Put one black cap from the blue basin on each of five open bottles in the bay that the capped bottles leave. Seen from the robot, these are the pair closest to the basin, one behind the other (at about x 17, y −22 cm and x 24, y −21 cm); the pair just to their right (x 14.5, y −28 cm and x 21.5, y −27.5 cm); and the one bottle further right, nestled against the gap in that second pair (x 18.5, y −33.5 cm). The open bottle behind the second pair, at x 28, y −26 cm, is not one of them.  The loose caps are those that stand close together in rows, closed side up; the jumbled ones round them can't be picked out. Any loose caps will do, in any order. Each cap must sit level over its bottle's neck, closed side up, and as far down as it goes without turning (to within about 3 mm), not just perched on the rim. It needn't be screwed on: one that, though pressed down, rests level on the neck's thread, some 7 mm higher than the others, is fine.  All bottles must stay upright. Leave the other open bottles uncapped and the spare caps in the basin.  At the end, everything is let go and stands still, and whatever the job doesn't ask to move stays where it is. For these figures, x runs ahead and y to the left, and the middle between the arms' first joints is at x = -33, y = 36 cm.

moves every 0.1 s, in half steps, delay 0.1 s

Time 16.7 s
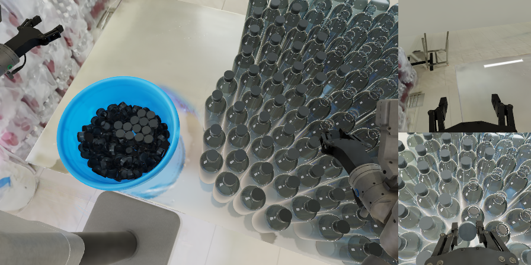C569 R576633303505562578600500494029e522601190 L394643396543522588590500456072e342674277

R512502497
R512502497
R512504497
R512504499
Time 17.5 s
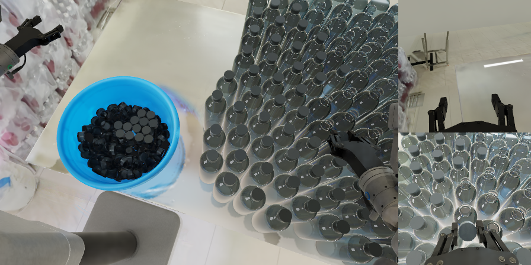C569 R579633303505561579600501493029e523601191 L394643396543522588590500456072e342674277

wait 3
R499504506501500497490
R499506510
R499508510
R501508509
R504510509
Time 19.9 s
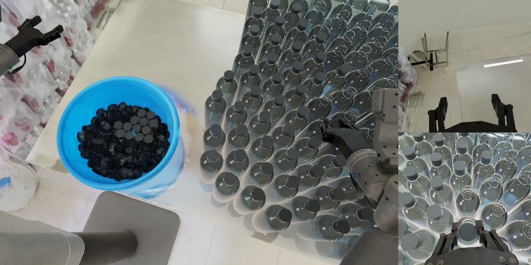C569 R579639312506561579600499493029e525601198 L394643396543522588590500456072e342674277

R503510508
R503506508
R504504509
R504504509
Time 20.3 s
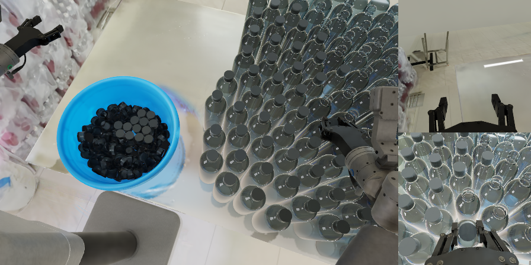C569 R580640314506561579600499493029e526601199 L394643396543522588590500456072e342674277

R502506506496500501490
R502504503491500501490
R501500504488500501490
R501500504487502502490
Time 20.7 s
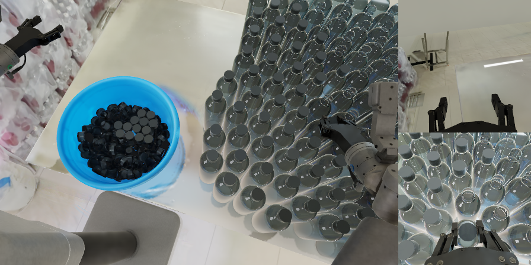C569 R580641315505566575600499493029e527601203 L394643396543522588590500456072e342674277

R501500504487502502490
R501500504486500500490
R501500504486500500490
R501498504488500501490
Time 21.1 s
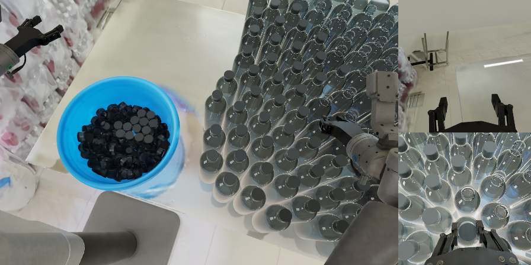C569 R580642315505573568600499493029e528600207 L394643396543522588590500456072e342674277

R501498502488500501490
R501498502487500502490
R501498504487500502490
R501500504487500502490
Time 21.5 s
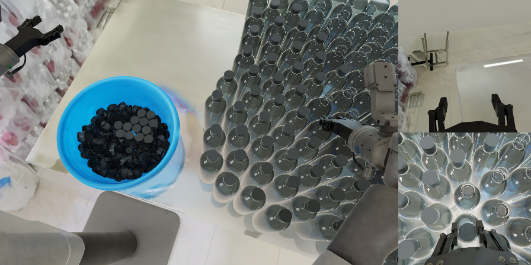C569 R580642315505580560600499493029e529599213 L394643396543522588590500456072e342674277

R499502503487500502490
R500502500487500502490
R500502500488500501490
R501502502490500499490
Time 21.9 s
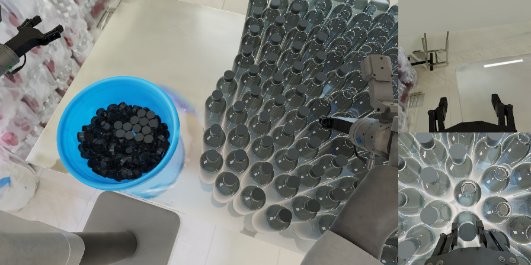C569 R580643315504585553600500493029e529598218 L394643396543522588590500456072e342674277

R501504502493500500490
R501506502
R502508499
R501508497
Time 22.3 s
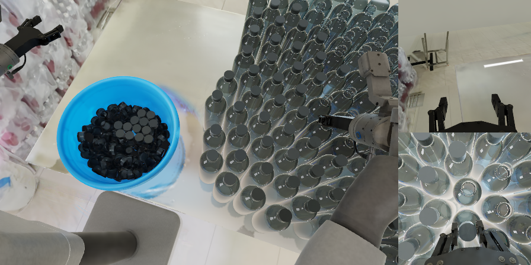C569 R580644316504587549600499493029e529597221 L394643396543522588590500456072e342674277

R501508497
R501508497
R501508497
R501508494
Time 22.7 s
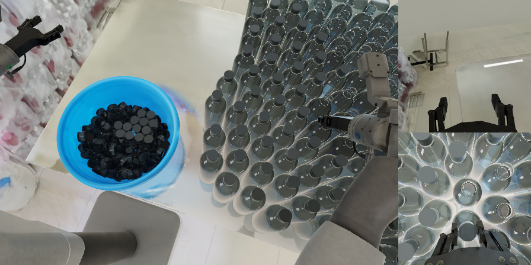C569 R580644316504587550600499493029e529597221 L394643396543522588590500456072e342674277

R501508494
R501508494
R501508497
R501508497
R499508496
R501508494
R499504498500500500514
R498502501500500500508
R500502500500500500506
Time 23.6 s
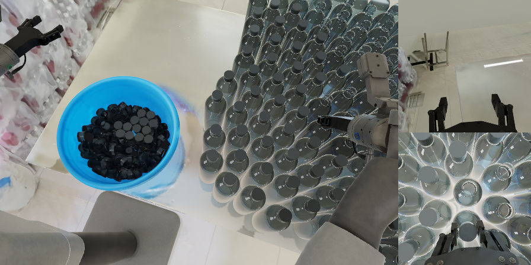C569 R579645316504587550600499494037e529597220 L394643396543522588590500456072e342674277

hold
R501490502503500501500
R501480502507500500500
R501464502511500498500
R503456498511500498500
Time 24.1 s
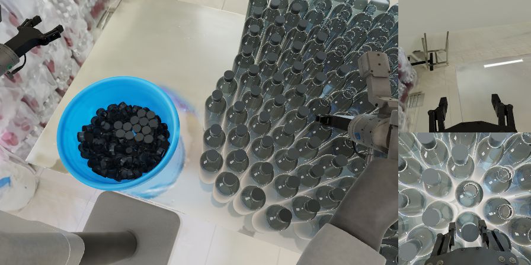C569 R579642316503585552600500494037e529597219 L394643396543522588590500456072e342674277

R467442505522494500500
R432432510532486500500
R422458506525484498500
R427490506515484497500
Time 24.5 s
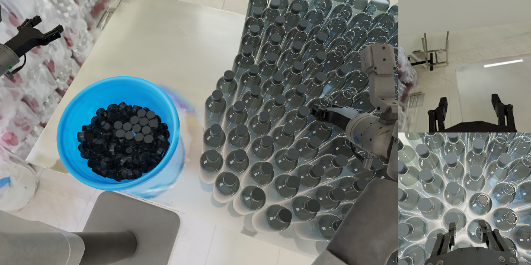C569 R571631318500576565600500500037e528599210 L394643396543522588590500456072e342674277

R427504506512486499500
R430504506508486502500
R428504505504486499500
R430504506504486499500
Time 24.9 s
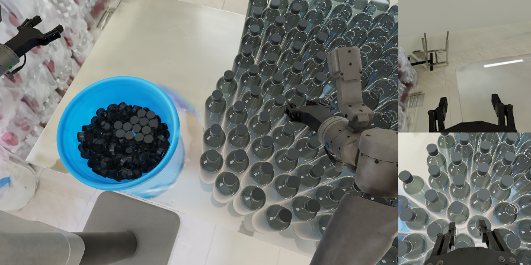C569 R556630320493570571599500510037e527600203 L394643396543522588590500456072e342674277

R430506506502486499500
R430506506499486498500
R426504509497484499500
R428504508497486499500
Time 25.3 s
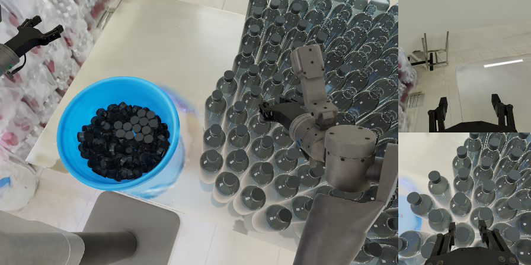C569 R541631321486570570598499521037e526601201 L394643396543522588590500456072e342674277

R426502509497486499500
R426500509497484499500
R427498510497484499500
R425498510497484499500
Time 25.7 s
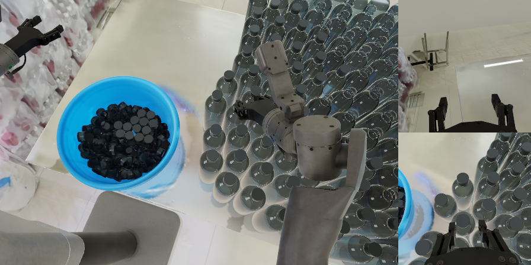C569 R526632323479572566595500531037e527600202 L394643396543522588590500456072e342674277

R426498511498486497500
R427498510498486497500
R425498510499484498500
R427498510499484498500
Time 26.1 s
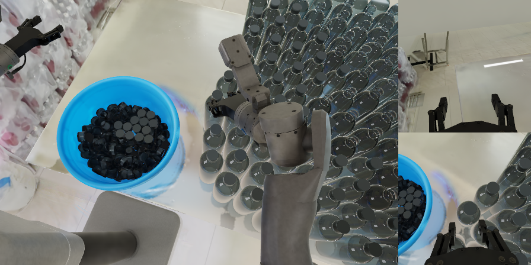C569 R511632325473573562592500540037e527600206 L394643396543522588590500456072e342674277

R427498510498486497500
R425498510498486497500
R425498510497484499500
R427500510497484499500
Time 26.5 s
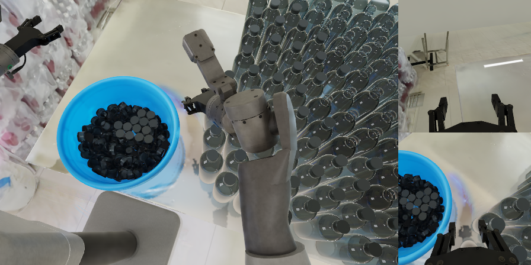C569 R496632326467575558587500550037e528599211 L394643396543522588590500456072e342674277

R427500510498486497500
R426500509498486497500
R426504509498484497500
R429508509498486497500e498478540
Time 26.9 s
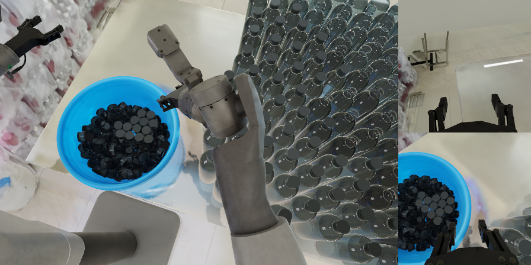C569 R480633329462577552581500559037e529596220 L394643396543522588590500456072e342674277

R428512508498486497500e498476540
R434520506497486495500
R433528504497488495500
R435536503495488496500
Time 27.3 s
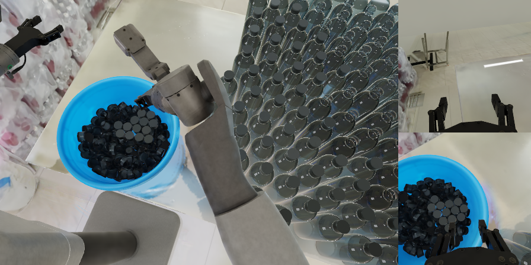C569 R466637330460579547575499566037e528594228 L394643396543522588590500456072e342674277

R440546500495490496500
R445552501495492496500
R446556498495492496500e490486538
R452560496495492496500e490484536
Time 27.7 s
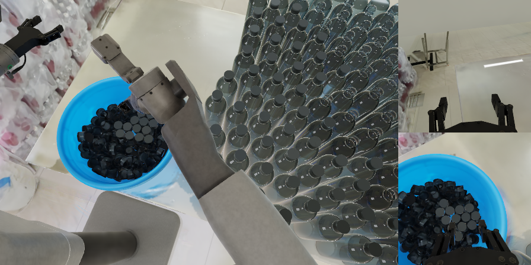C569 R456645330459581542571499570037e527594236 L394643396543522588590500456072e342674277

R463564496496494493500
R465564495495496496500
R466568492495498496500
R468572492495498496500
